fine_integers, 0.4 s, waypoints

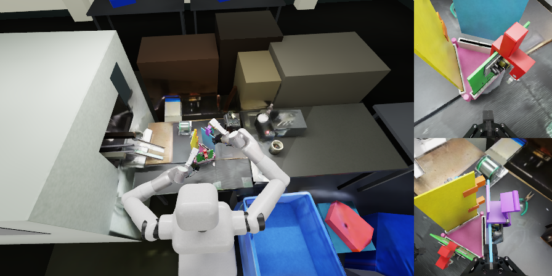R 540 -100 287, 53 45 -72, 69 -72 5, 4. L 428 30 133, 58 -33 -75, -49 -87 0, 0. Camera -110 -30 1330, 53 -2 -85, -6 -100 -2
53987,-9982,28686,-25125,-10344,-10372,367,42836,2990,13299,26829,-7072,10237,0

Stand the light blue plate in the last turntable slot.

54916,-8872,28643,-24954,-10245,-9641,0,42906,3077,13348,26841,-7092,10257,0
